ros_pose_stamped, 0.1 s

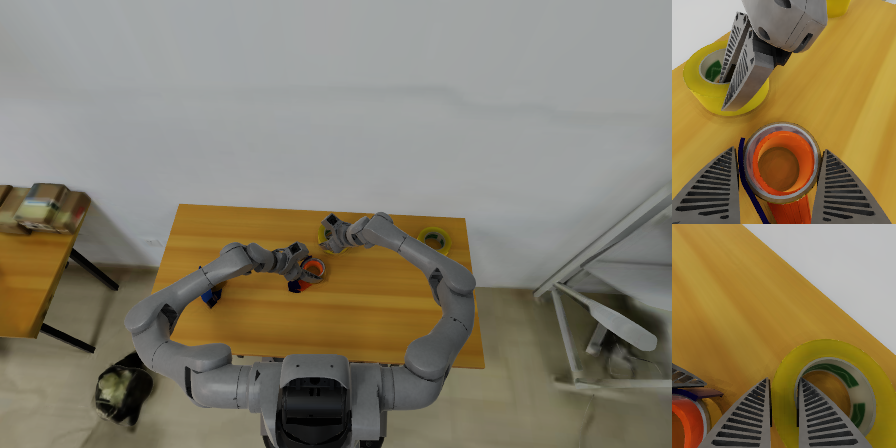R 593 3 49, 34 40 -85, 77 -64 1, 30. L 478 47 59, 29 -50 -82, -87 -49 0, 97. Camera -127 -32 1378, 52 0 -86, 1 -100 1
right_pose: {position: {x: 0.5931, y: 0.0034, z: 0.0490}, orientation: {x: -0.871, y: -0.407, z: -0.250, w: 0.113}}
right_gripper: {position: 0.0302}
left_pose: {position: {x: 0.4783, y: 0.0470, z: 0.0587}, orientation: {x: 0.824, y: -0.479, z: 0.262, w: 0.152}}
left_gripper: {position: 0.0969}

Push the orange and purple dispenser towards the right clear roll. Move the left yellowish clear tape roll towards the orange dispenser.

right_pose: {position: {x: 0.5952, y: 0.0045, z: 0.0464}, orientation: {x: -0.872, y: -0.405, z: -0.250, w: 0.114}}
right_gripper: {position: 0.0000}
left_pose: {position: {x: 0.4783, y: 0.0470, z: 0.0587}, orientation: {x: 0.823, y: -0.480, z: 0.262, w: 0.152}}
left_gripper: {position: 0.0699}
